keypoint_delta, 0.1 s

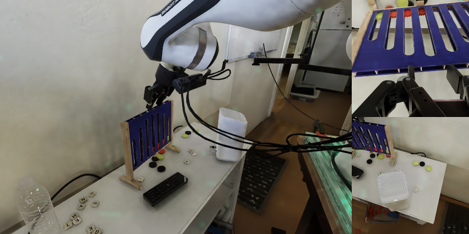R -77 250 650, -40 88 28, -60 -2 -80, 49. Camera 515, 0 42 91, 100 0 0

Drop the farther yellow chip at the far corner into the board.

R524493502534506498519508525
